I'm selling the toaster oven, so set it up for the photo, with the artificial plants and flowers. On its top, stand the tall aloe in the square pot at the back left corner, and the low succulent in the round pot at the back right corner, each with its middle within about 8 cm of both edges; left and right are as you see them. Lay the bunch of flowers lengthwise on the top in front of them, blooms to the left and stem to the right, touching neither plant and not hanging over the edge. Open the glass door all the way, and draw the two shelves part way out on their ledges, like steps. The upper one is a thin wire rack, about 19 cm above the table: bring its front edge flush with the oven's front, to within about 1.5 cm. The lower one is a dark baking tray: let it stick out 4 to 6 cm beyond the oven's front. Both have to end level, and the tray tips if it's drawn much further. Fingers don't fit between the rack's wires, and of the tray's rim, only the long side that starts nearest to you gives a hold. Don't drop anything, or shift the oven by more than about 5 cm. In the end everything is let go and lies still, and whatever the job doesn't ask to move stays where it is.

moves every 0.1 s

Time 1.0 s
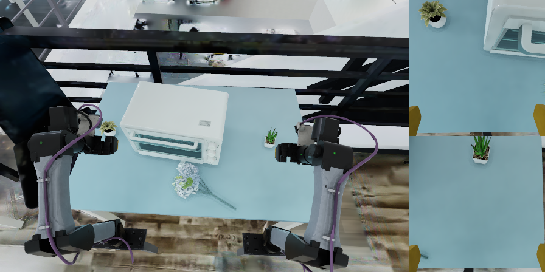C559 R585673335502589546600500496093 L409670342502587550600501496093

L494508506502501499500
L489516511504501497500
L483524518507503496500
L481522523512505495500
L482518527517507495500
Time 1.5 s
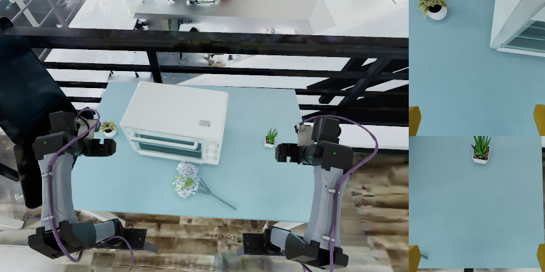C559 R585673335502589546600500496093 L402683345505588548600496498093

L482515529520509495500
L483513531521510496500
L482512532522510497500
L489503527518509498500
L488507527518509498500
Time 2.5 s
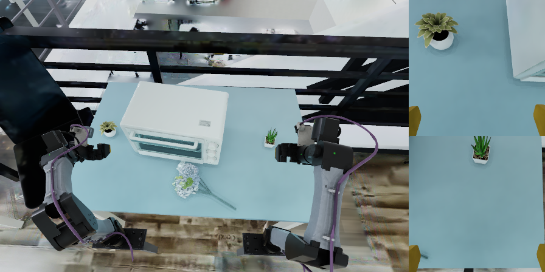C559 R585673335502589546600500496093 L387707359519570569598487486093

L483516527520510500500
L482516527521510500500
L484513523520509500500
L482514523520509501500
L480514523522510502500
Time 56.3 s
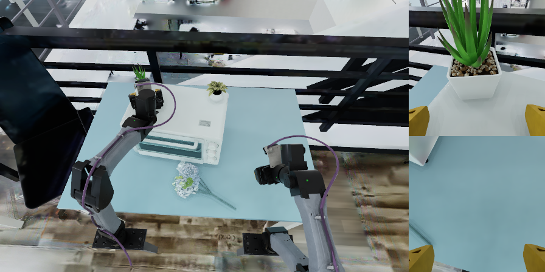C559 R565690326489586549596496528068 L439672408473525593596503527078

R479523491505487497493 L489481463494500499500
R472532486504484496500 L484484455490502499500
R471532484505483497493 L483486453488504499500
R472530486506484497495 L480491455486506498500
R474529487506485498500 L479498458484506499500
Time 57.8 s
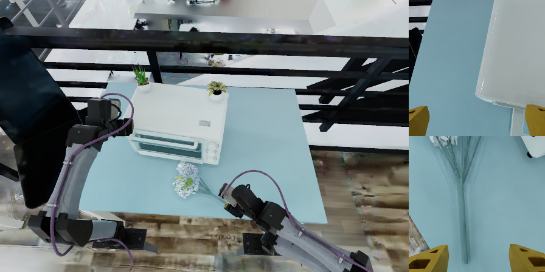C559 R531723308463581547556479580046 L417673367488571569599511506078

R478527498508492501500 L489488446487508495500
R481525501507495501500 L493489450489508495500
R483521502506496501500 L496490455491507495500
R489512502505497502500 L501490467495506496500
R493509505504499502500 L502489471496505497500
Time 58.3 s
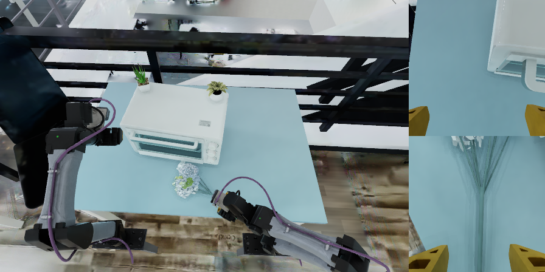C559 R524731307459578547548475584046 L411673353495582557600505500078

R495508506504500502500 L502488474497505497500
R497513505 L499486475498504497500
R500514504 L499487476499503498500
R501512504 L501487478499503498500
R501511503 L502487479499503498500
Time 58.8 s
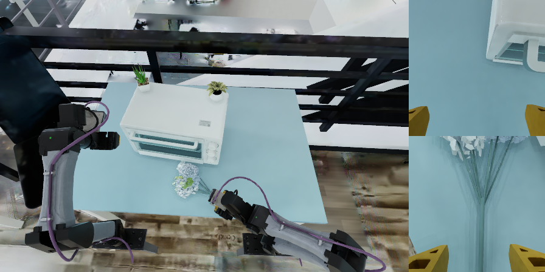C559 R521733309457576548548474584046 L409673348499586552600503498078

R501511503 L502486479500503498500
R502512503 L502487480
R503511502 L503488482500502498500
R505510501 L504487484
R506509500 L504486487
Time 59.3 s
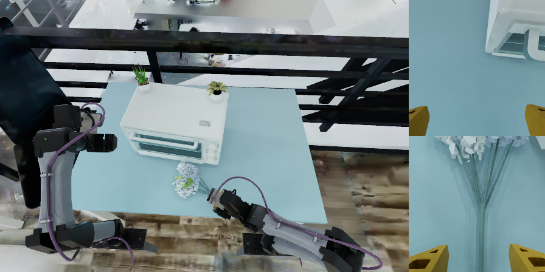C559 R520734310456576549548474584046 L408673345501587549600501497078

R507509499 L504487489503502500500
R507510498 L504487490503501500500
R507510498 L503488490
R506508499 L503488491
R503503501 L502492494
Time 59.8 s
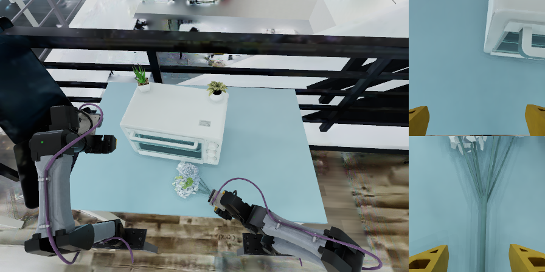C559 R521736309458577548547473584046 L409670343501586551600501496078

L501497497
hold
L500502501
L500502501
hold
L499501501
L500501501
L500501501
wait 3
R498503503
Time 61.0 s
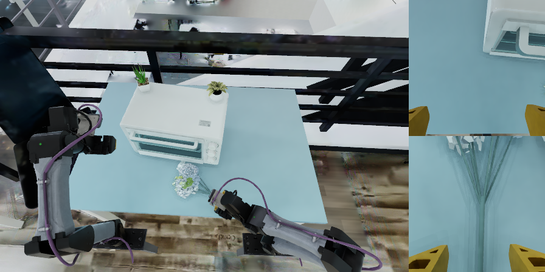C559 R521736310458576549548473584046 L409669342501586552600501496078

R496507506
R493512511
R490514515500501501500
R486513515
R483510513501499504500
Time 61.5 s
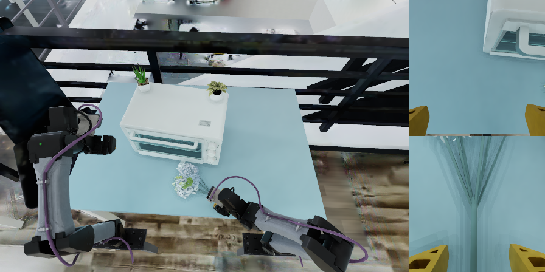C559 R521743315462578550550472582046 L409669342501586552600501496078

R483507510501498504500
R484505508501497504495
R486503506500497504495
R487503505500497504490
R487503504500498504490
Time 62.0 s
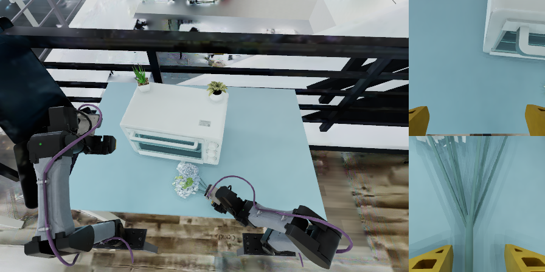C559 R518746318461576552550470581036 L409669342501586551600501496078

R489503502499497503492
R490504501498497502493
R491506500498497501495
R492506499497497501500
R494506497497497500500
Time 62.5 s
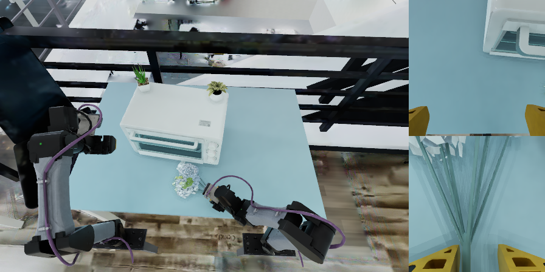C559 R516746320459574554551470580027 L409669342502586551600501496078

R496506496496497499500
R497506495496497499500
R497506495496497499500
R497506495496497499500
R497506495496498499500
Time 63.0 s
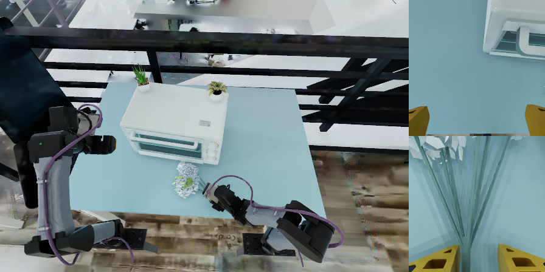C559 R515746321458573554551470581027 L409669342502586551600501496078

R499506494496498498500
R500506494496498498500
R501506494496498498500
R501505494496499498500
R502505495497499498500
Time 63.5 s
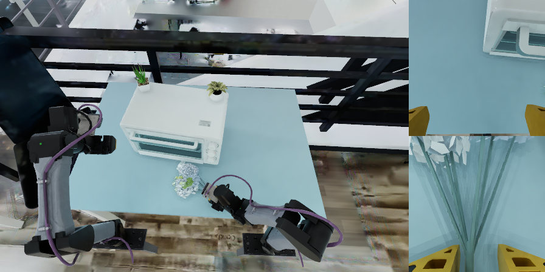C559 R514746320457574552550471582027 L409669342502586551600501496078

R502505496497499498500
R502504496
R502504496
R503504497
R503504497
R503504497
R503504497
R503504497
R503504497
R503504497
R503504497
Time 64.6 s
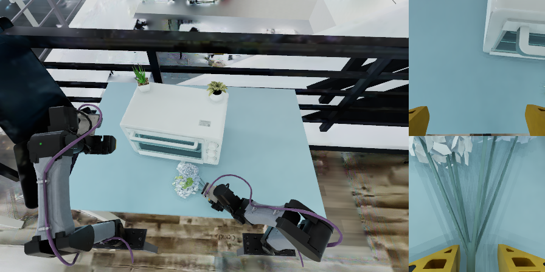C559 R514746320457574551550472582027 L409669342502586551600501496078

R503504497499500499474
R503504497499500499474
R503502500501501499492
R504501501501502498495
R504501501502502499495
R504501502501502499495
R504501502
R504501501
R503498500
R504494501
R504485501
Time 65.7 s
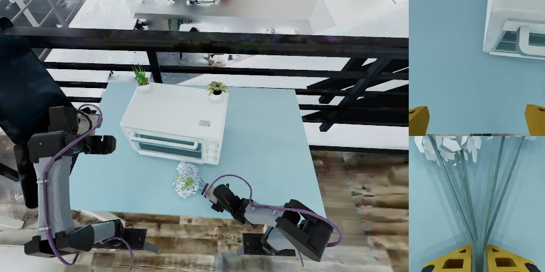C559 R514747319457576549549474583007 L409669342502586551600501496078

R504476501
R501470502
R496465505
R492469507503500503495
R490473509504500504495
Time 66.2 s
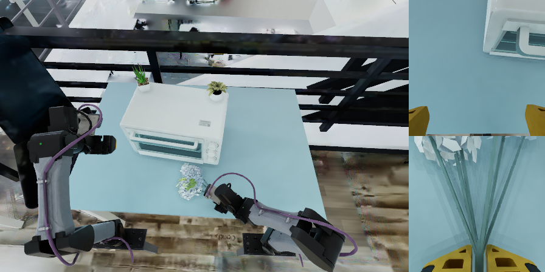C559 R518744316463581546547474584007 L409669342502586551600501496078

R488475511505500506495
R486475512506500507495
R486475512506500507495
R485475512506500507495
R486477512506500507495
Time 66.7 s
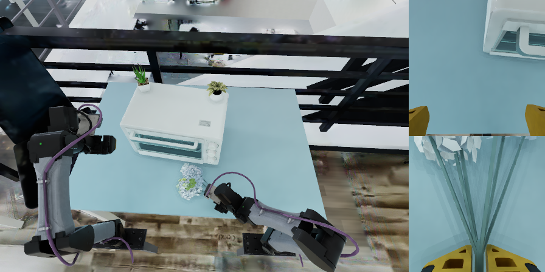C559 R518742316463581545547474584007 L409669342502586551600501496078

R486479511506500508495
R488483509506500507495
R490488507505500505495
R492491507504500504495
R493493506503500504495
